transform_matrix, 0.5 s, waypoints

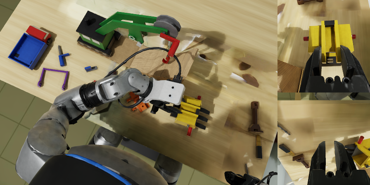R 127 -264 104, 18 26 -95, -9 97 24, 15. L 240 -72 101, 8 -85 -51, -99 -11 3, 28. Camera 107 -5 712, 19 9 -98, 43 -90 0
right matrix: -0.980 -0.086 0.178 0.127 -0.038 0.966 0.255 -0.264 -0.194 0.243 -0.950 0.104; gripper: 0.015
left matrix: 0.079 -0.993 0.082 0.240 -0.508 -0.111 -0.854 -0.072 0.857 0.026 -0.514 0.101; gripper: 0.028

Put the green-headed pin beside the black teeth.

right matrix: -0.911 -0.338 0.237 0.120 -0.272 0.924 0.270 -0.338 -0.310 0.182 -0.933 0.072; gripper: 0.014
left matrix: 0.200 -0.938 0.284 0.259 -0.522 -0.347 -0.779 -0.076 0.829 0.007 -0.559 0.095; gripper: 0.017
